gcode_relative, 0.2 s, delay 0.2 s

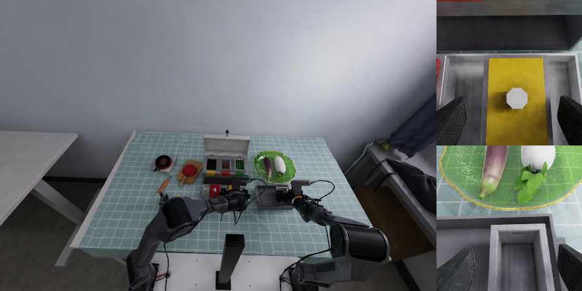R 346 -306 82, 74 4 -67, 5 -100 -1, 71. L 338 -46 67, 60 0 -80, -2 -100 -2, 78. Camera -110 38 865, 70 0 -71, 2 -100 2

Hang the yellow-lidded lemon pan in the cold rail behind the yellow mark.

T1 G91 G1 X-0.3 Y0.0 Z0.2 A0.0 B0.0 C0.0 S70.8
T2 G91 G1 X2.3 Y-0.3 Z-2.9 A0.0 B0.0 C0.0 S78.0
